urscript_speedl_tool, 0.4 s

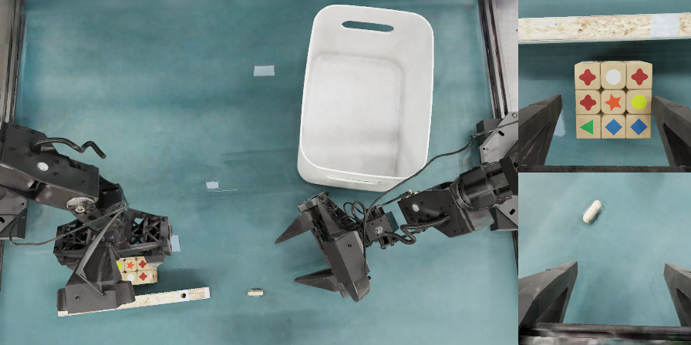R 40 765 34, -81 49 -31, -45 -19 87, 61. L -200 736 29, 4 92 -39, -100 0 -9, 61. Camera 810, -1 97 22, 100 1 0

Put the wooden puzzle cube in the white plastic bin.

speedl(in_tool([0.000, 0.000, 0.000, 0.00, 0.00, 0.00]), a=5) # right
rq_move(0) # right
speedl(in_tool([0.001, 0.000, -0.002, 0.00, 0.00, 0.00]), a=5) # left
rq_move(3) # left
